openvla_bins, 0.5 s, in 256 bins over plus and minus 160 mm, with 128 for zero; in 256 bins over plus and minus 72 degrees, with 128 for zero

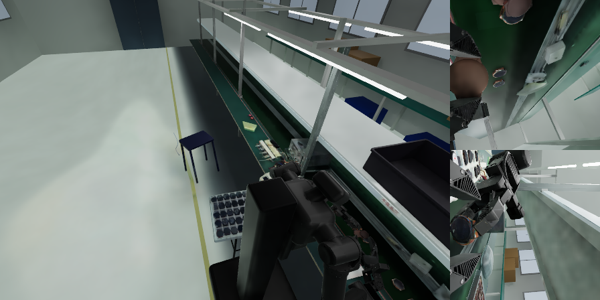R 816 511 1227, 14 -77 62, 99 11 -9, 73. L 827 488 1303, 61 70 -36, -14 -35 -93, 56. Camera 1350, 0 -78 -63

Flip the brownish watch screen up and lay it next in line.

123 123 128 135 127 125 177 123 110 115 75 121 138 36
